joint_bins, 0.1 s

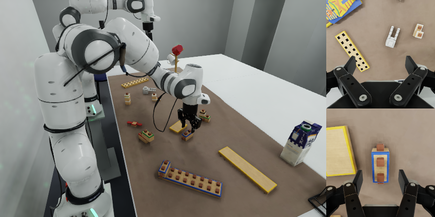R joints 14 6 2 -128 -1 133 -6, 510 -250 60, -1 0 -100, 41 -91 0, 62. L joints 8 -15 -11 -106 -2 94 7, 487 397 354, 3 1 -100, -11 -99 -1, 88. Camera 146 -903 647, 28 80 -53, 95 -33 0

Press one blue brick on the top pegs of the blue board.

128 132 128 127 128 133 128 182 128 128 128 128 128 128 128 255
